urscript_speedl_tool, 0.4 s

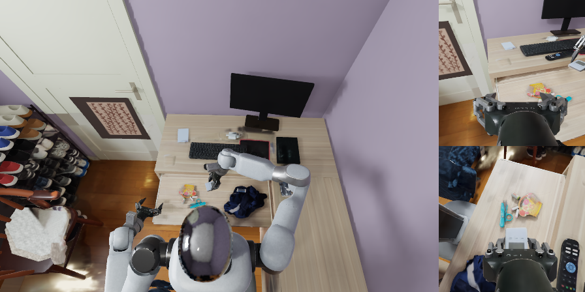R -76 1281 523, -34 93 -11, -28 1 96, 54. L -381 1220 415, 21 57 79, 96 2 -28, 102. Camera 1422, -1 85 53, 100 2 0

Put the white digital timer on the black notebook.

speedl(in_tool([-0.132, 0.031, -0.058, -0.15, 0.01, 0.38]), a=5) # right
rq_move(221) # right
speedl(in_tool([0.000, 0.000, 0.000, 0.00, 0.00, 0.00]), a=5) # left
rq_move(0) # left
